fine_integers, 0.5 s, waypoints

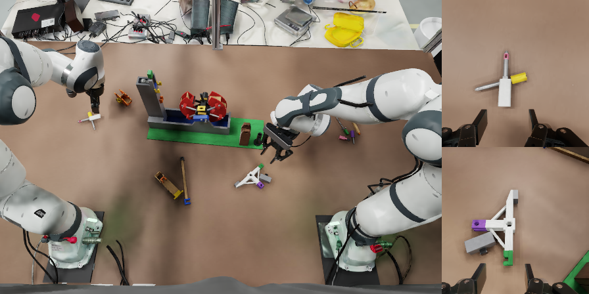R 278 -218 73, -34 37 -87, 73 68 0, 50. L 505 537 91, -4 29 -96, 98 20 2, 56. Camera -186 -5 1092, 45 -1 -90, 1 -100 2
27843,-21803,7291,-10563,-24295,-2854,4963,50507,53749,9052,-18354,-22567,-3010,5613

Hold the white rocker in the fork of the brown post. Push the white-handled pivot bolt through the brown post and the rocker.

27852,-21798,7270,-10552,-24301,-2858,4936,49196,54821,8033,-18343,-22458,-3394,5562
